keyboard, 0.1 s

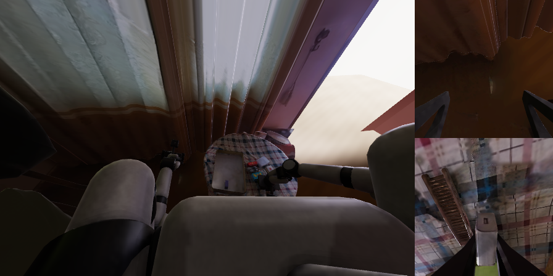R 329 691 263, 0 100 0, -98 0 21, 22. L -221 644 464, -14 69 71, 97 22 -3, 89. Base. Camera 722, 0 72 70, 100 0 0

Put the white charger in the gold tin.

R> r1 x6
